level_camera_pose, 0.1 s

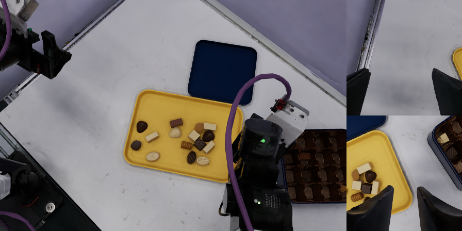R 166 607 108, 38 73 57, 82 2 -57, 32. L -282 539 324, 44 51 73, 86 0 -52, 86. Camera 762, -2 96 28, 100 2 0
R542652277538573557582502443032 L429635331544551573586500448086

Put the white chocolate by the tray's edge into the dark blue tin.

R536659274550578537561498421032
